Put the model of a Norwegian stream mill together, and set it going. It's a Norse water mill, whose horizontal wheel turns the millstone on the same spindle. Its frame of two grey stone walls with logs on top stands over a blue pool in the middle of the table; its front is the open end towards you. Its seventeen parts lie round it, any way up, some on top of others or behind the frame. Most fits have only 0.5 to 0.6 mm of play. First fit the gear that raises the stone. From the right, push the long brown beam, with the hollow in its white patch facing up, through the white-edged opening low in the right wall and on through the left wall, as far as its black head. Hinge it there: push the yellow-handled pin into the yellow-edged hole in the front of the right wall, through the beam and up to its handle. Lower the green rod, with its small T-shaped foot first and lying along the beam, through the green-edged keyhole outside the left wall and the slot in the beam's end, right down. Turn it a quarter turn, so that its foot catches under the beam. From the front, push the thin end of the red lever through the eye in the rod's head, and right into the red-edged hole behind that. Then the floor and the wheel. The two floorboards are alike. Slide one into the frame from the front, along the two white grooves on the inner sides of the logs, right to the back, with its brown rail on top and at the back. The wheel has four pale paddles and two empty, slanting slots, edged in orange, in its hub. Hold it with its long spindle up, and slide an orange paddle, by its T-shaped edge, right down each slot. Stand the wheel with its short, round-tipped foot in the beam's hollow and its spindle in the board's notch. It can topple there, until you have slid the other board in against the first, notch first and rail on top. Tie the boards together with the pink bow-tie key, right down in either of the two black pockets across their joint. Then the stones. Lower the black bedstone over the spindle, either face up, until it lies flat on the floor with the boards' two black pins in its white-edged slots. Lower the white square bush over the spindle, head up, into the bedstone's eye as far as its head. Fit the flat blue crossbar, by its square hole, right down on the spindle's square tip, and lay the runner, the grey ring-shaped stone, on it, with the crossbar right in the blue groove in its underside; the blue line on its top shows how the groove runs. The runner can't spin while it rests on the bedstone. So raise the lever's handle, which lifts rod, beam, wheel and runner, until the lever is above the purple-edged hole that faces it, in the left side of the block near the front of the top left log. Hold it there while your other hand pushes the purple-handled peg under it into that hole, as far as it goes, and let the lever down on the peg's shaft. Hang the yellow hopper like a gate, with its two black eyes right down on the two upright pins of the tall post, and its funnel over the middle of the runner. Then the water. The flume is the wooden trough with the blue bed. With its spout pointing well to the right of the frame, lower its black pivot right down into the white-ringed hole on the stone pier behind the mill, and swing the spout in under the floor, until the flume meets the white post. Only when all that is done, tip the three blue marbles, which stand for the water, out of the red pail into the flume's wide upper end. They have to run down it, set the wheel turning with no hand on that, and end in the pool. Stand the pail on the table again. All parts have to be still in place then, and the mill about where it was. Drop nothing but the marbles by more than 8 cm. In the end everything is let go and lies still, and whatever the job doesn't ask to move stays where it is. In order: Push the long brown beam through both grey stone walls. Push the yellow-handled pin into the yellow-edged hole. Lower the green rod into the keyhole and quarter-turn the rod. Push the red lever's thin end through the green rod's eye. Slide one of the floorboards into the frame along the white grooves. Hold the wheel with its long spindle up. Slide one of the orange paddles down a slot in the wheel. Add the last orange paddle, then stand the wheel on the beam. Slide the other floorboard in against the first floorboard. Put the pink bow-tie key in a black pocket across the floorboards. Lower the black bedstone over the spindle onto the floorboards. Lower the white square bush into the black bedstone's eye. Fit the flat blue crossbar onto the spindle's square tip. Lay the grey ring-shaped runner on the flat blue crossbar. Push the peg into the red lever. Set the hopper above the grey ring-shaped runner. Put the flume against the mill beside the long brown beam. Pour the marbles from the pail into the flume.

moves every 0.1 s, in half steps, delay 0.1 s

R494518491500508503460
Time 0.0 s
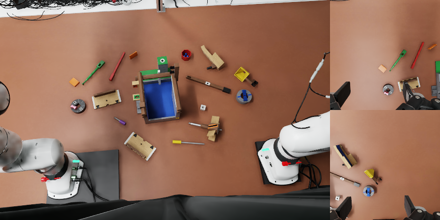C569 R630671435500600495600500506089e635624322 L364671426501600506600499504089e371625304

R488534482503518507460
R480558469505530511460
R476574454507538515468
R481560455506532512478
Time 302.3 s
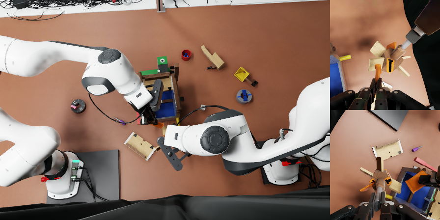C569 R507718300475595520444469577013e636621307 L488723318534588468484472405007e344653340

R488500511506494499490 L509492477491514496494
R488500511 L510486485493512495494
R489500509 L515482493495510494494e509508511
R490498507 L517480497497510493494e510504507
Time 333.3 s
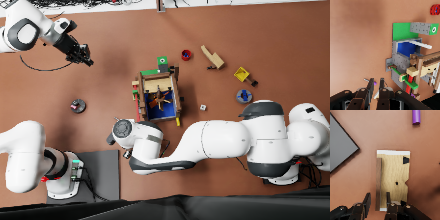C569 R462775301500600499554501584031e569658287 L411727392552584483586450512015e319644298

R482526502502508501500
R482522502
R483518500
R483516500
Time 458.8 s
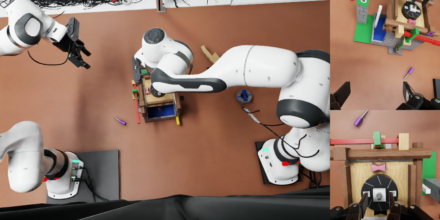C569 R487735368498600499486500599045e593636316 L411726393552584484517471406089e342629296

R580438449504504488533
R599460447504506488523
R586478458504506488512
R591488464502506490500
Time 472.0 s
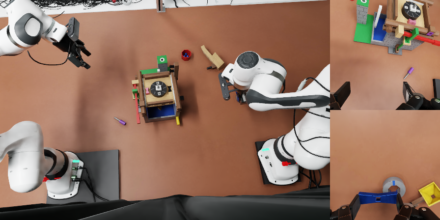C569 R585752363521598506486497599064e654623299 L411726393552584484517471406089e342629296

R431454473495494497490
R428458476495494497490
R423460477493494495490
R411456477493492495490
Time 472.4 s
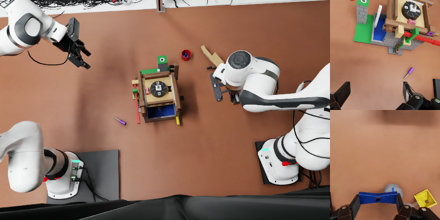C569 R575744360520598508482496598064e653623299 L411726393552584484517471406089e342629296

R423464480493494495490
R418464481495494494490
R415464482493494493490
R406460480493492493490
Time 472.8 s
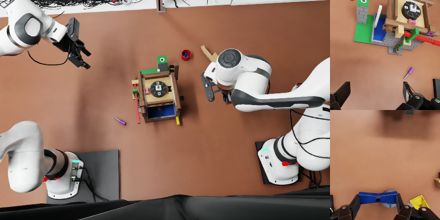C569 R565738358520598509478496598064e648622301 L411726393552584484517471406089e342629296

R419468482492494494490
R416470484492492494490
R410470485492492494490
R403466485492490494490
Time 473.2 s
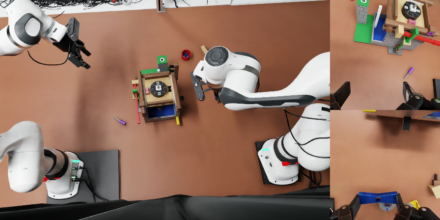C569 R554733358520598509476496597064e641621303 L411726393552584484517471406089e342629296

R416472484492492494490
R412474487492490494490
R408474489492490494490
R399472490492488494490
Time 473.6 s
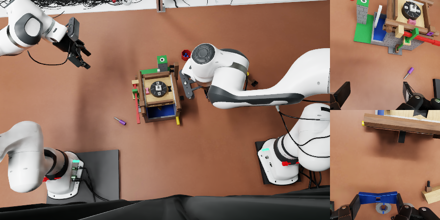C569 R543728358520597511473495596064e633621305 L411726393552584484517471406089e342629296

R413478488490488493490
R411480491490488493490
R406482495490488493490
R396478495490488493490
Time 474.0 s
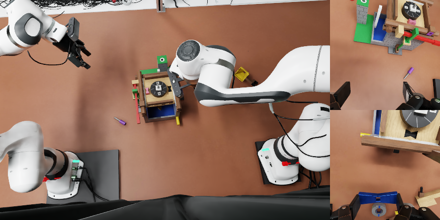C569 R531724359520597512470495595064e624622307 L411726393552584484517471406089e342629296

R410484493490488493490
R407488496490488493490
R404492501490488493490
R396490505490486493490
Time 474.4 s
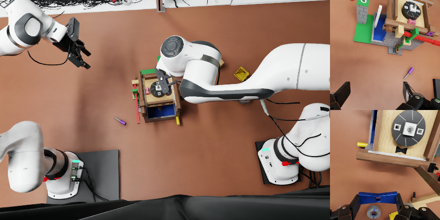C569 R520721361521597513467495594064e615625310 L411726393552584484517471406089e342629296

R408494501490488493490
R407504508490488493490
R406512515489486495490
R399516522489486495490
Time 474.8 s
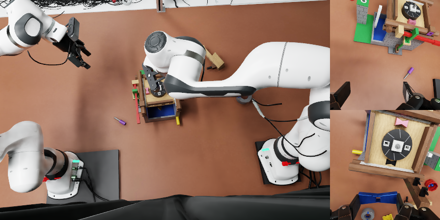C569 R509719364521597514464495593064e604629313 L411726393552584484517471406089e342629296

R421516515489488495490
R432532516489488495490
R445542515489488495490
R454546514489490495490
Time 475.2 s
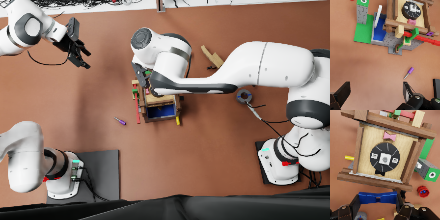C569 R499721370522596515461495592064e595634316 L411726393552584484517471406089e342629296

R462548505491490496490
R470546498490490498490
R475542490490492498490
R476534488490492500490
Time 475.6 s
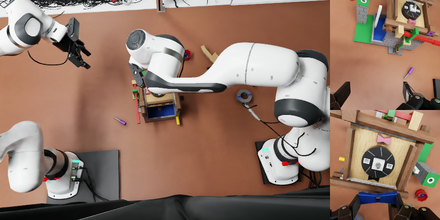C569 R496727373524596514459496591064e589638318 L411726393552584484517471406089e342629296

R478530487492492501490
R478530487490492503490
R478532487490492503490
R479534485490492503490
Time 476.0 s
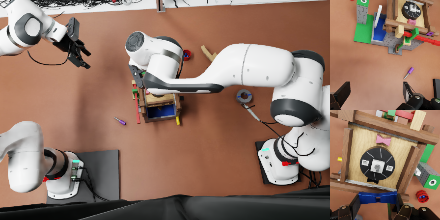C569 R496730373525596514459497591064e588639318 L411726393552584484517471406089e342629296

R480534483490492503490
R480528483492492504490
R481524482492492504490
R484518481490492503490
